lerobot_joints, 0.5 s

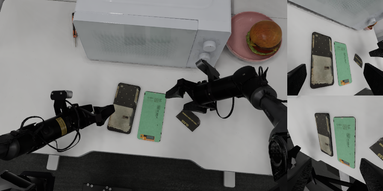R joints 9 104 -57 55 56 -17, 297 -100 116, -5 70 -72, -17 -71 -68, 79. L joints -21 82 -12 42 -35 -71, 247 134 121, 57 -60 -56, -15 -75 65, 95. Camera 6 -22 942, 34 3 -94, 9 -100 0
{"right_j1.pos": 9.2, "right_j2.pos": 104.0, "right_j3.pos": -57.2, "right_j4.pos": 55.4, "right_j5.pos": 56.4, "right_j6.pos": -17.3, "right_grip.pos": 80, "left_j1.pos": -20.9, "left_j2.pos": 81.8, "left_j3.pos": -12.5, "left_j4.pos": 42.1, "left_j5.pos": -35.3, "left_j6.pos": -70.8, "left_grip.pos": 95}

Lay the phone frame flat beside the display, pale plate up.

{"done": true}
